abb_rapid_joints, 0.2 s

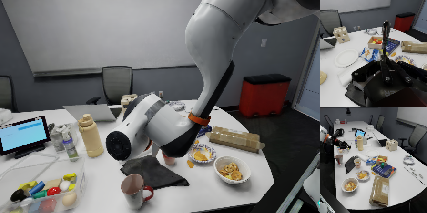R joints 38 32 16 -111 -73 98 -31, 514 295 265, 60 -68 -42, -77 -63 -9, 7. Camera 18 590 630, 77 -48 -42, -56 -83 -7
MoveAbsJ [37.6,31.5,15.8,-110.7,-72.6,98.3,-31.0], vmax, fine, tool0;
g_MoveTo 6.5;

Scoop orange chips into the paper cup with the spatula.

MoveAbsJ [42.1,34.6,15.8,-108.3,-77.6,94.9,-31.6], vmax, fine, tool0;
g_MoveTo 0.3;
